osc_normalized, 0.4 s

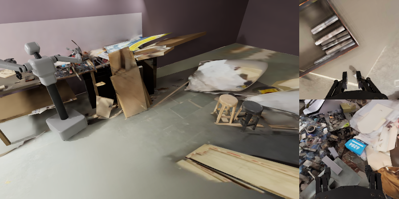R 359 -543 144, 72 40 -57, 48 -88 -1, 72. L 358 230 51, 0 0 -100, -69 72 0, 20. Camera -2399 723 1097, 49 -66 -57, -80 -60 0

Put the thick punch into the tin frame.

[0.000, 0.000, 0.000, 0.000, 0.000, 0.000, -1.00, 0.055, 0.158, -0.022, 0.008, -0.003, 0.433, 0.43]
